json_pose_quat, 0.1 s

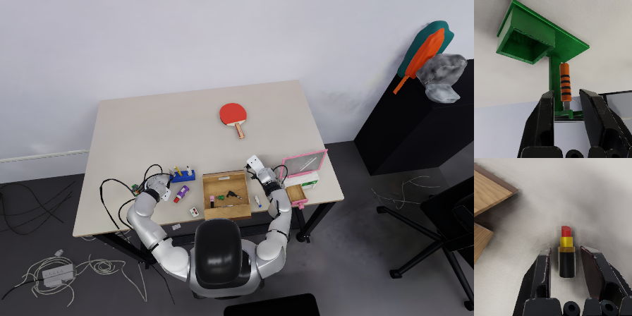R 431 -163 21, 55 11 -83, 53 -82 24, 27. L 344 346 74, 20 62 -76, -95 31 1, 23. Camera -134 -40 1051, 54 -2 -84, -5 -100 -1
{"right": {"position": [0.431, -0.163, 0.021], "rotation": [0.037, 0.908, 0.302, 0.288], "gripper": 0.027}, "left": {"position": [0.344, 0.346, 0.074], "rotation": [0.279, -0.549, 0.761, 0.205], "gripper": 0.023}}

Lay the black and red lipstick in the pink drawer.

{"right": {"position": [0.434, -0.165, 0.015], "rotation": [0.046, 0.907, 0.307, 0.285], "gripper": 0.020}, "left": {"gripper": 0.024}}
